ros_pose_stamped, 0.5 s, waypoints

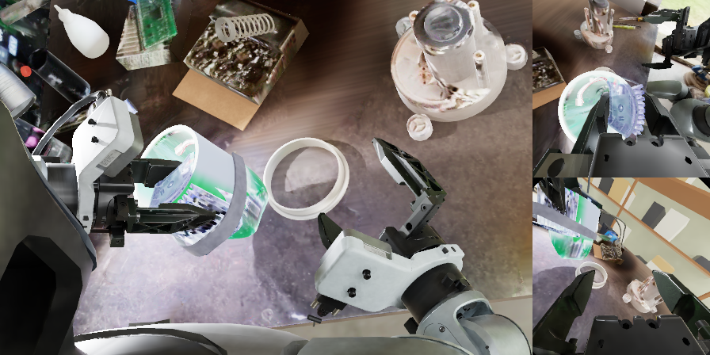R 208 -74 120, 85 52 -8, 47 -70 54, 82. L 212 64 135, 10 -76 -64, -92 -32 24, 41. Camera -27 -202 705, 38 31 -87, 0 -94 -34
right_pose: {position: {x: 0.2082, y: -0.0736, z: 0.1203}, orientation: {x: 0.624, y: 0.389, z: 0.678, w: 0.008}}
right_gripper: {position: 0.0818}
left_pose: {position: {x: 0.2124, y: 0.0642, z: 0.1350}, orientation: {x: 0.766, y: -0.483, z: 0.272, w: 0.326}}
left_gripper: {position: 0.0411}

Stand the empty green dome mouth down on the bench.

right_pose: {position: {x: 0.1885, y: -0.0371, z: 0.1183}, orientation: {x: 0.520, y: 0.386, z: 0.759, w: -0.064}}
left_pose: {position: {x: 0.2197, y: 0.0381, z: 0.1439}, orientation: {x: 0.758, y: -0.406, z: 0.304, w: 0.411}}
left_gripper: {position: 0.0000}
